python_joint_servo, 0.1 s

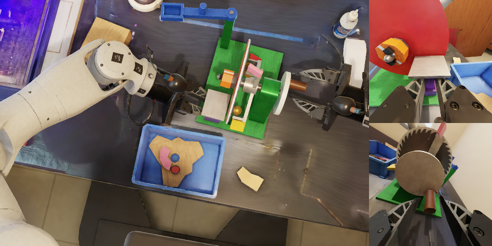R joints -48 -33 24 -65 33 -46 48, 464 -185 108, 27 91 -33, 86 -8 50, 50. L joints 43 -48 -15 -78 -39 -6 -53, 387 -13 80, -8 -89 -46, -100 10 -1, 18. Camera 107 1 1068, 23 4 -97, 18 -98 0
right.servo_j([-0.837, -0.578, 0.413, -1.127, 0.568, -0.798, 0.832])
right.gripper.move(0.050)
left.servo_j([0.757, -0.837, -0.259, -1.369, -0.674, -0.098, -0.917])
left.gripper.move(0.018)

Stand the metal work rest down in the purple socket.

left.servo_j([0.765, -0.833, -0.257, -1.369, -0.674, -0.091, -0.903])
left.gripper.move(0.046)
